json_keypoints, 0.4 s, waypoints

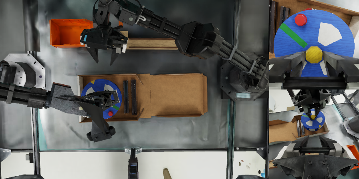R 60 104 149, -75 13 -65, 18 98 -1, 44. L -86 125 119, 0 -1 -100, -26 96 -1, 30. Camera -22 5 864, -3 -1 -100, 0 -100 1
{"right": {"points": [149.7, 88.3, 226.9, 54.4, 72.7, 148.8, 65.9, 135.6, 148.4]}, "left": {"points": [-85.6, 126.0, 238.8, -92.3, 149.0, 118.6, -79.2, 101.0, 119.0]}}

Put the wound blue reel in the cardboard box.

{"right": {"points": [150.1, 88.0, 226.5, 54.5, 72.6, 148.6, 66.4, 136.1, 148.2]}, "left": {"points": [-85.8, 124.6, 201.8, -88.0, 134.4, 81.8, -82.5, 115.2, 81.8]}}
